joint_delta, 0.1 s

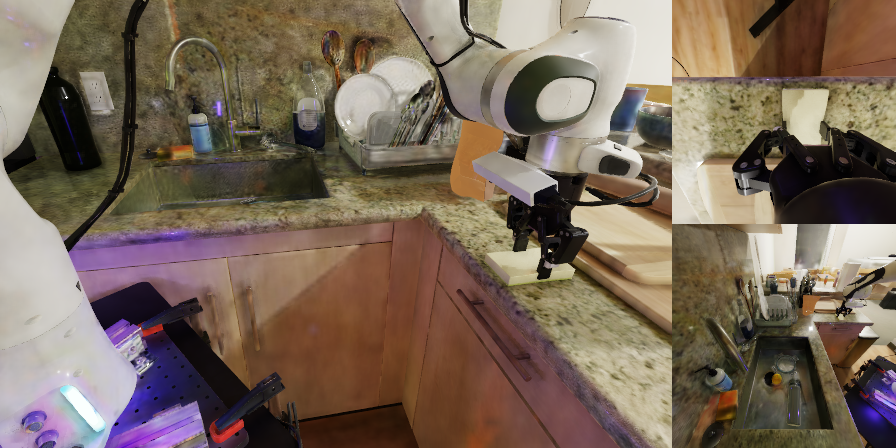R joints -22 37 -7 -99 7 136 3, 592 -324 14, 1 -1 -100, 60 80 0, 58. Camera 25 -420 341, 64 61 -47, 69 -73 0

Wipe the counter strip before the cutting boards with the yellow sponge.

R468480495455500516456459
